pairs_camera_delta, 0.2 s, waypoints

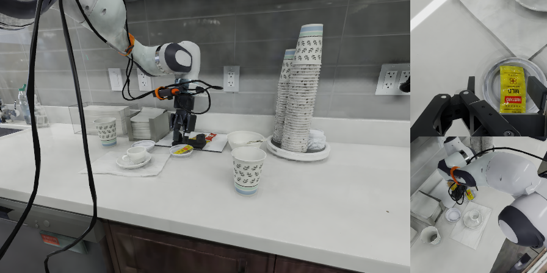R -92 14 756, -11 99 6, -61 -11 79, 66. Camera 343, -2 -94 -35

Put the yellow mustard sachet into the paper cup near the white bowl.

position x=+5 y=+0 z=+23 rotation rx=-0.7 ry=+1.6 rz=+1.9 grip=+1
